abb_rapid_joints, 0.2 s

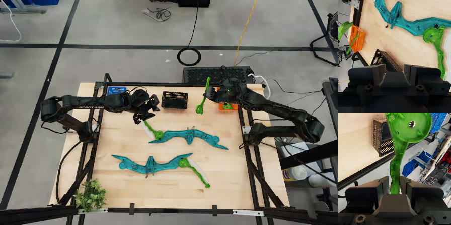R joints -37 61 39 -14 -5 60, 188 -183 189, 42 69 -59, -13 69 71, 16. L joints 19 84 53 -18 1 -100, 104 82 150, 16 -65 -74, -39 65 -66, 35. Camera -299 12 1035, 42 0 -91, 1 -100 1
T_ROB_R: MoveAbsJ [-36.5,61.2,39.3,-14.0,-4.5,59.7], vmax, fine, tool0;
T_ROB_R: g_MoveTo 15.6;
T_ROB_L: MoveAbsJ [18.9,83.6,53.4,-17.8,1.4,-99.8], vmax, fine, tool0;
T_ROB_L: g_MoveTo 35.3;

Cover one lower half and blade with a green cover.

T_ROB_R: MoveAbsJ [-33.5,61.1,35.2,-2.1,-8.3,66.3], vmax, fine, tool0;
T_ROB_R: g_MoveTo 0.0;
T_ROB_L: MoveAbsJ [21.2,83.1,50.5,-7.3,6.9,-97.2], vmax, fine, tool0;
T_ROB_L: g_MoveTo 35.8;
